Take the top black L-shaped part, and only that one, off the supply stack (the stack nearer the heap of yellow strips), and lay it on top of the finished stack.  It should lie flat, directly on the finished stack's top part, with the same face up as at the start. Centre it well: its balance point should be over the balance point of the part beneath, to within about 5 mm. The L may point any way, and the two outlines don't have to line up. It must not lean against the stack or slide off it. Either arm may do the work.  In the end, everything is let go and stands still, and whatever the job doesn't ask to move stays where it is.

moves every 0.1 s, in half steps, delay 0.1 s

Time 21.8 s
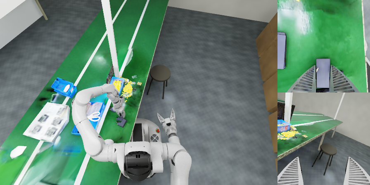C557 R556787393494534594594470517118e542753229 L459831399513598486591482462033e416689368

L504500499500500500494
L504500499500500500495
L504500499500500500495
L504500499499500498507
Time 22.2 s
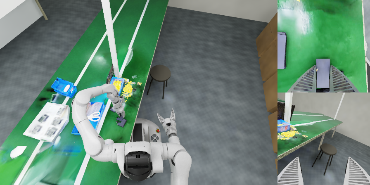C557 R556787393494534594594470517118e542753229 L459831399514598486591482462032e416689368

L504500499
L504500499
L504500499
L504500499
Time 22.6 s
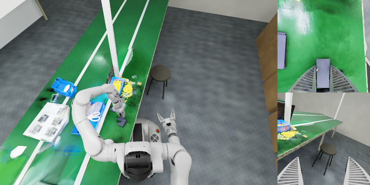C557 R556787393494534594594470517118e542753229 L459831399514598486591482462032e416689368

L504500499
L504500499
L504500499
L504500499
L504500499
L504500499
L504500499
L504500499
L502496499
L499494503
L499488503501500502500
L500482500
L504478494506500504500
L504478492509500508500
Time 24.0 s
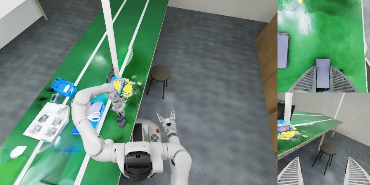C557 R556787393494534594594470517118e542753229 L458830399512598487591483462032e415687367

L509478489513502508500
L510480484516502510500
L513482475514500510500
L514486472513500508500
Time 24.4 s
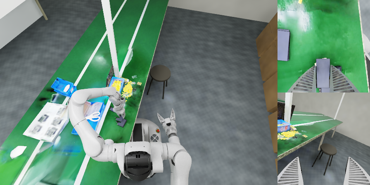C557 R556787393494534594594470517118e542753229 L459827396505600496592494461032e414681364

L511490482508500504500
L509492482505500503500
L506494481506500504500
L510494480506500504500
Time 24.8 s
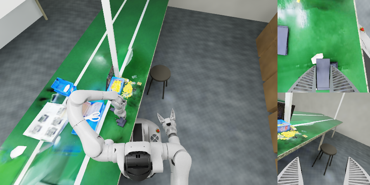C557 R556787393494534594594470517118e542753229 L460826392501600502592500460032e413678362

L506494487
L504496488
L504496488
L505496490
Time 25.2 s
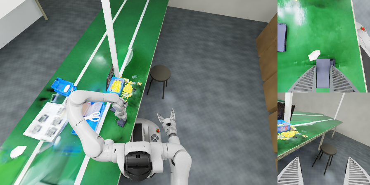C557 R556787393494534594594470517118e542753229 L461826389499600504592502460032e413677362

L503496491501500502500
L503498491
L505498490
L503498491
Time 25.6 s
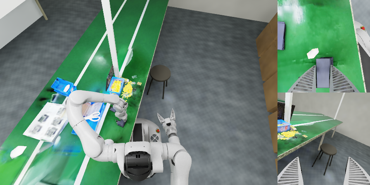C557 R556787393494534594594470517118e542753229 L462826388498600504592503460032e413677362

L502496493e508488497
L501496497e508488497
L506494500
L506496498
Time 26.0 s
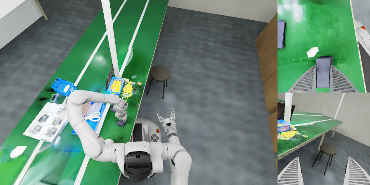C557 R556787393494534594594470517118e542753229 L461826387498600504592504460032e414676362

L504498499
L504498499
L504498499
L504498499
L504498499
L504498499
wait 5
L502504499
L501510497
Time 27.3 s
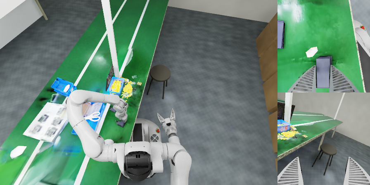C557 R556787393494534594594470517118e542753229 L462825387498600504592503460032e414676362

L501514496
L499514496
L498514494
L497514497
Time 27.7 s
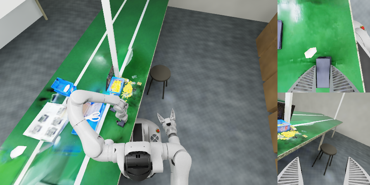C557 R556787393494534594594470517118e542753229 L462827387499600504592503460032e414677362

L497514497e510500505
L497512499e509498503
L497504503
L495502504
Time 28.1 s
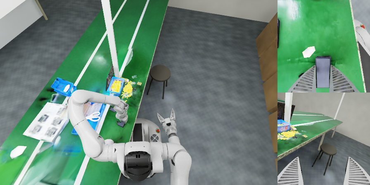C557 R556787393494534594594470517118e542753229 L463829386499600504592503460032e416677363

L495504504
L497502503
L496502501
L496502501
L496502501
L496502501
L496502501
L496502501
L496502501
L496502501
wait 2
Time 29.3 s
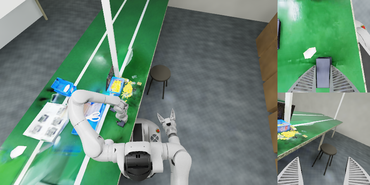C557 R556787393494534594594470517118e542753229 L462829386498600504592503460032e416677363

hold
L499502498500500500520
L499502498500500500520
L499500498500500500511
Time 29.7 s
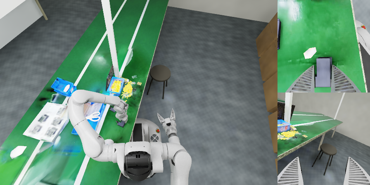C557 R556787393494534594594470517118e542753229 L462829386498600504592503460045e416677363

hold
hold
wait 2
L501492497
L500482500
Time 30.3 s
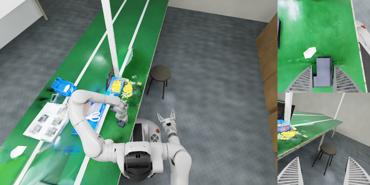C557 R556787393494534594594470517118e542753229 L462829386498600504592503460051e416677363

L501464502
L500450500
L500444500
L501444502
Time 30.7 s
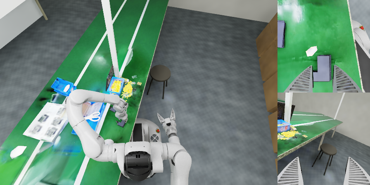C557 R556787393494534594594470517118e542753229 L462822386498600504592503461051e415673360

L501456502
L501468502
L500482500
L500492500
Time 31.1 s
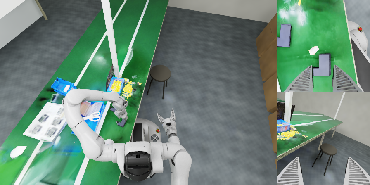C557 R556787393494534594594470517118e542753229 L462815386498600505592503461051e414668357

L501496497
L501496497
L501496497
L501496497
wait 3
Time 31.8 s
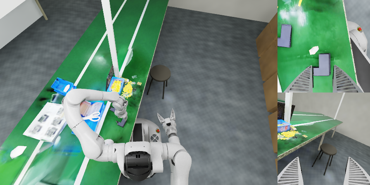C557 R556787393494534594594470517118e542753229 L462814386498600504592503460051e414668357

hold
hold
hold
hold
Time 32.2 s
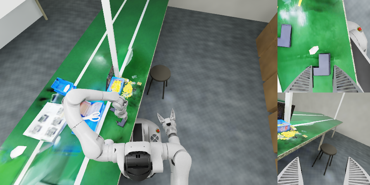C557 R556787393494534594594470517118e542753229 L462814386498600504592503460051e414668357

hold
hold
hold
hold
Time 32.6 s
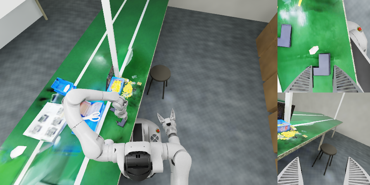C557 R556787393494534594594470517118e542753229 L462814386498600504592503460051e414668357

hold
hold
hold
hold
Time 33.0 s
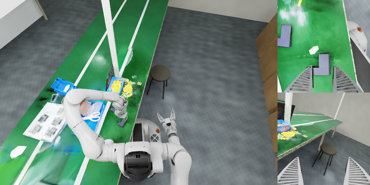C557 R556787393494534594594470517118e542753229 L462814386498600504592503460051e414668357

done
